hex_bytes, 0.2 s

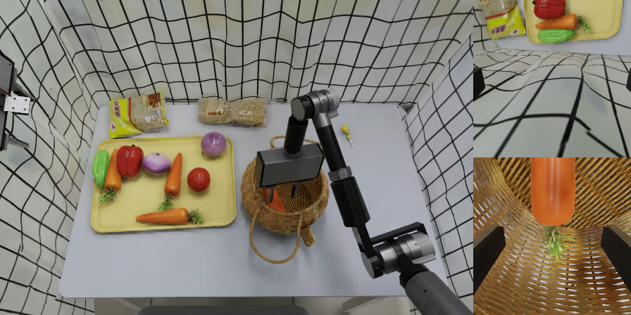R 120 870 373, -4 97 -25, 97 10 22, 57. L -390 536 380, 2 95 30, 0 30 -95, 82. Camera 981, 0 87 49, 100 0 0

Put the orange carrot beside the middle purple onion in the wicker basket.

7FF7FC8068047F97F34DD800800800800800800000
